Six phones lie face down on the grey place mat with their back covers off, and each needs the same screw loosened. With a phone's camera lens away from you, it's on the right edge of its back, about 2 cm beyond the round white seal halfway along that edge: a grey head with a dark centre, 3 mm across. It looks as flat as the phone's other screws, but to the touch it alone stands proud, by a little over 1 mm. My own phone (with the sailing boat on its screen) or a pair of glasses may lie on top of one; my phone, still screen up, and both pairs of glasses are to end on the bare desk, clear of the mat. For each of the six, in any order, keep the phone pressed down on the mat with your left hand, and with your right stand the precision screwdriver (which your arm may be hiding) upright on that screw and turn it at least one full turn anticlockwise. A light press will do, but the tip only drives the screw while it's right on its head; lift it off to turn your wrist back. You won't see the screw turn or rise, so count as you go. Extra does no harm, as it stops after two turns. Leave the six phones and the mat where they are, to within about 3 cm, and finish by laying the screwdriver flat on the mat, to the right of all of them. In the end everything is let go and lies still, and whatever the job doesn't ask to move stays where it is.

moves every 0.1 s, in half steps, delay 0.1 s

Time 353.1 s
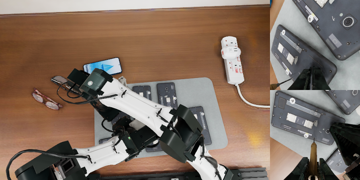C570 R477699303502600499569498428010 L490717301489576564562556445000

L496508494
L496508494
L496508494
L496508494
R498502499 L496508494
R498504499 L496508494
R499506497 L496508494
R499508497 L496508494
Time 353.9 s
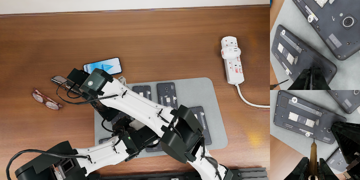C570 R476699303501600500569500428010 L490717301489576564562556445000

R502508496 L496508494
R503508497 L496508494
R503508497 L496508494
R503506499 L496508494
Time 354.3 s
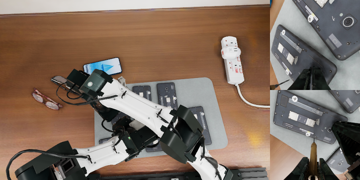C570 R476699303501600500570500428010 L490717301489576564562556445000

R503506499 L498508495
R504506500 L496508494
R505508498 L496508494
R503504499 L496508494
